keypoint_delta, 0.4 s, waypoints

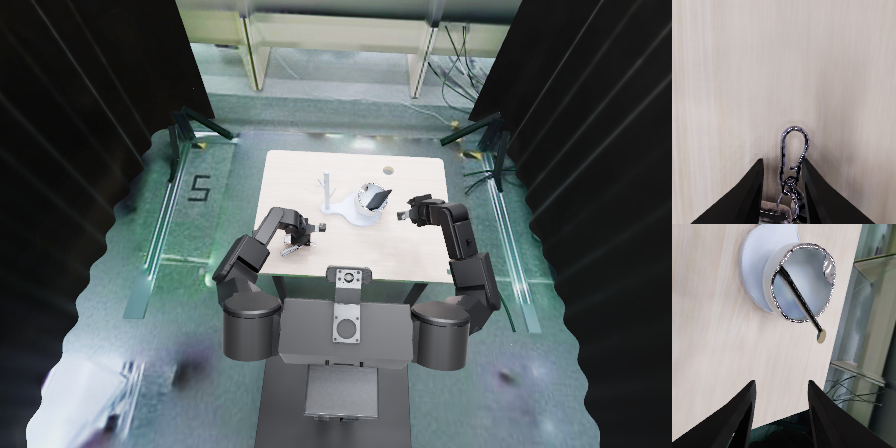R 291 1100 683, -33 76 56, -17 -63 76, 39. L -79 1284 642, 31 95 2, 0 2 -100, 28. Camera 1300, 2 87 49, 100 -2 0

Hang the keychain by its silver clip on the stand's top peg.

R500500500501503496499497503 L500506497497500492498502501
